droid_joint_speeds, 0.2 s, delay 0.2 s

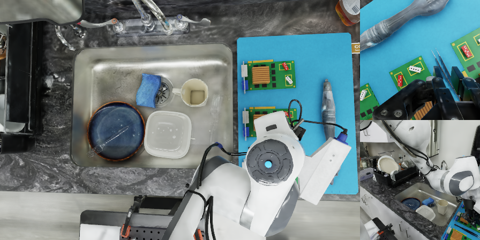R joints -8 7 -30 -135 -21 153 -83, 430 -373 96, 5 -32 -95, -88 44 -19, 20. Camera 444 -185 865, 8 13 -99, 2 -99 -13

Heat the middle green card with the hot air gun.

[-0.32, 0.12, 0.19, 0.23, 0.72, -0.12, -0.14, 0.77]
